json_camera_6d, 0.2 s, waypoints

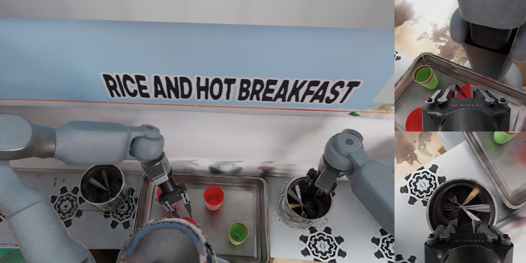R 387 204 1096, 0 51 86, -80 -52 31, 30. L -36 275 1028, 38 82 44, -90 44 -5, 30. Camera 1232, -1 -50 -87
{"right": {"position": [0.387, 0.204, 1.096], "rotation": [-0.600, 0.687, -0.411, -0.800, -0.516, 0.306], "gripper": 0.030}, "left": {"position": [-0.036, 0.275, 1.028], "rotation": [0.238, 0.372, -0.897, -0.896, 0.442, -0.054], "gripper": 0.030}}

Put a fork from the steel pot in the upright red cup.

{"right": {"position": [0.376, 0.206, 1.102], "rotation": [-0.270, 0.853, -0.447, -0.963, -0.231, 0.141], "gripper": 0.029}, "left": {"position": [-0.091, 0.259, 1.029], "rotation": [0.126, 0.532, -0.838, -0.960, 0.278, 0.032], "gripper": 0.031}}
